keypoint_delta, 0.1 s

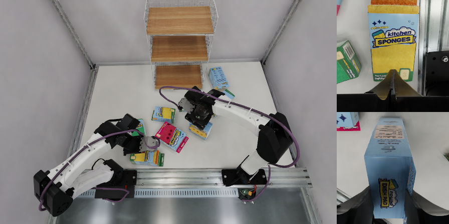R 127 817 386, -14 98 16, 56 -5 83, 38. L -173 826 258, 41 91 -3, -6 0 -100, 0. Camera 939, -3 87 49, 100 4 0

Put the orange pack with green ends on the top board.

R503462502513497533472502469 L500500500
